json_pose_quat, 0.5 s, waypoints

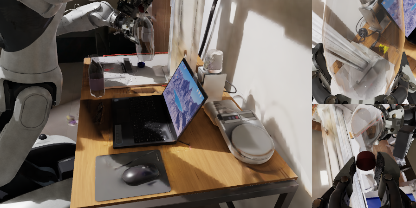R 387 -158 387, 33 47 -82, -47 83 29, 32. L 446 -89 250, 54 -80 -24, -77 -36 -52, 107. Camera -129 -1111 624, 45 71 -54, 86 -52 3
{"right": {"position": [0.387, -0.158, 0.387], "rotation": [0.222, -0.205, 0.931, 0.205], "gripper": 0.032}, "left": {"position": [0.446, -0.089, 0.250], "rotation": [0.124, 0.565, -0.550, 0.602], "gripper": 0.107}}

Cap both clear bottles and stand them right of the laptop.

{"right": {"position": [0.394, -0.145, 0.363], "rotation": [0.218, -0.206, 0.932, 0.205], "gripper": 0.025}, "left": {"position": [0.446, -0.089, 0.249], "gripper": 0.096}}
